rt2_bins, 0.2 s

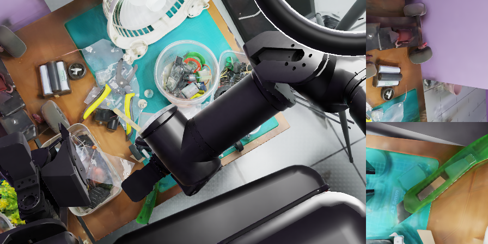R 298 -22 14, 2 -9 -100, 99 17 0, 17. L 465 213 180, 80 -16 -59, -19 -98 0, 105. Camera 168 58 1246, 16 -9 -98, -51 -86 0

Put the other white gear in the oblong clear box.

0 129 128 129 128 127 128 255 128 128 128 128 128 128 0
